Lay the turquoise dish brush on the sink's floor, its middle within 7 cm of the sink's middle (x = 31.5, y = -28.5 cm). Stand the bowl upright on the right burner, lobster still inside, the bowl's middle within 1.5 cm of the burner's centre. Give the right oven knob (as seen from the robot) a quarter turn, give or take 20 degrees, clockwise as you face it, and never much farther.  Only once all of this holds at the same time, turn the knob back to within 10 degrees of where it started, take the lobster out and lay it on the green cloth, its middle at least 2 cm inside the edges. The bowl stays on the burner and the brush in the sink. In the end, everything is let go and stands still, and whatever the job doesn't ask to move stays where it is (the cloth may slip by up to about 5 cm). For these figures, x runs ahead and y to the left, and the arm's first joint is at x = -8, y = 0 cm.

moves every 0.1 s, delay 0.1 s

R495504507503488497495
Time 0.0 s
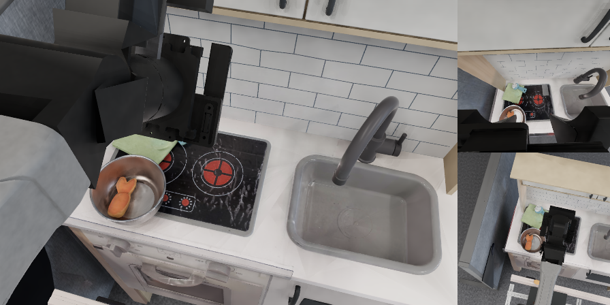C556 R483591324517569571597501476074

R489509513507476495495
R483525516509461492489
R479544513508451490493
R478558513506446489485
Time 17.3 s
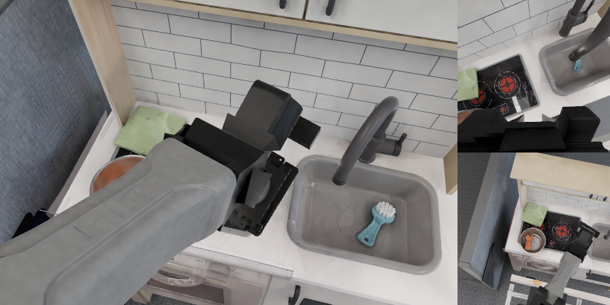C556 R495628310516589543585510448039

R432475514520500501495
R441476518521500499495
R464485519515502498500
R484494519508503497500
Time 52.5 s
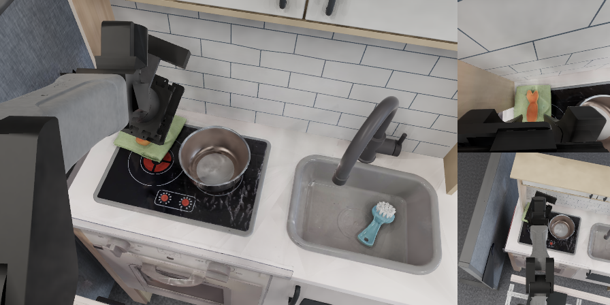C556 R461632350502578562593521470047

R511472426496494496500
R520474423489492493500
R528473434486491492500
R531474440485491492500
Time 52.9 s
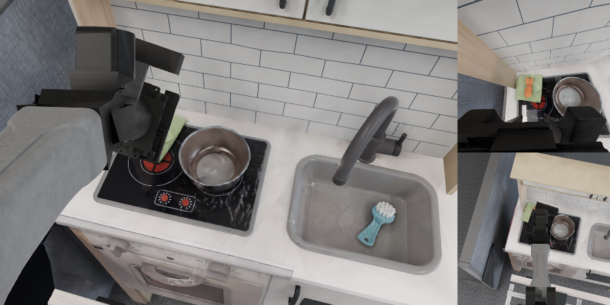C556 R464622335504577564595517474047

R525476456488492494500
R518473471493494495500
R508480480497495498500
R502487483498495499500
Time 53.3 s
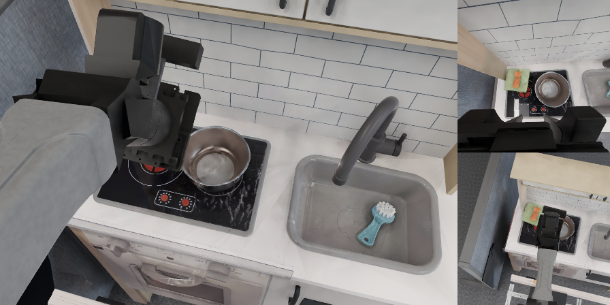C556 R474614326508581558597507476047

R499494484497496500500
R498495486498497501500
R498494488
R498493489
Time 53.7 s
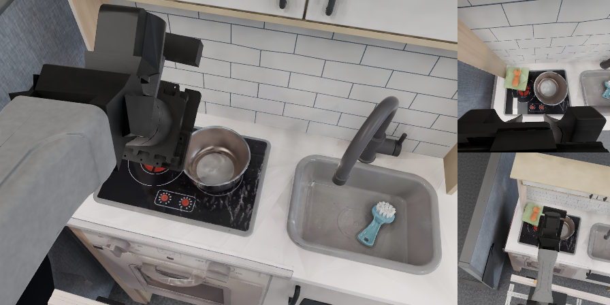C556 R474614325507582556597507478047

R499494491
R499496494
R499499497
hold
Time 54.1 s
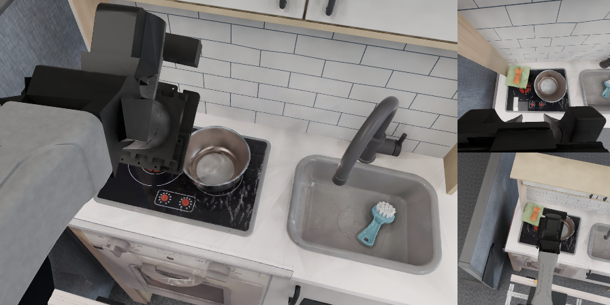C556 R473612322505582556598508480047

hold
hold
hold
hold
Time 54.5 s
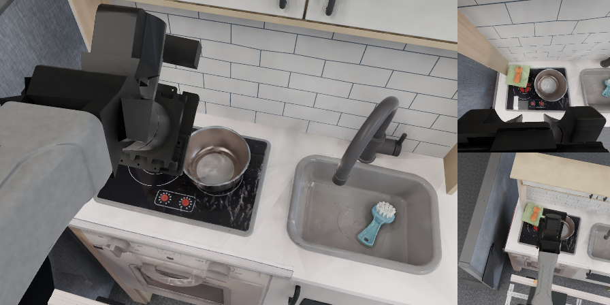C556 R473612322505583556598508480047

hold
hold
hold
hold
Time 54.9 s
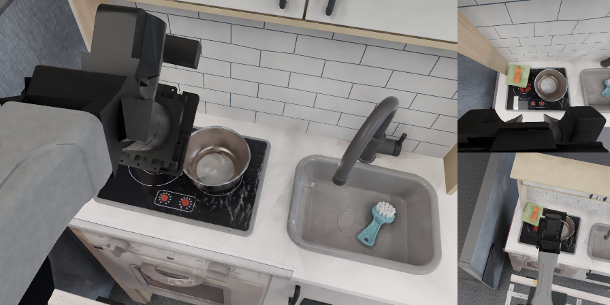C556 R473612322505583556598508480047

hold
hold
hold
hold
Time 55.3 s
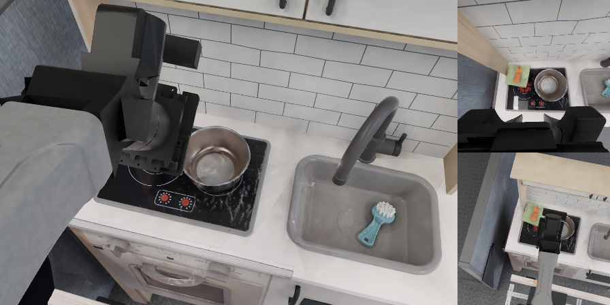C556 R473612322505583556598508480047

hold
hold
hold
hold
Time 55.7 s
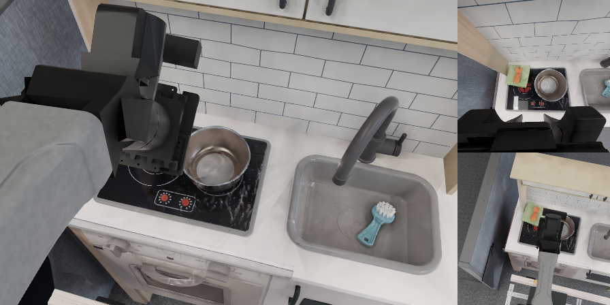C556 R473612322505583556598508480047

done
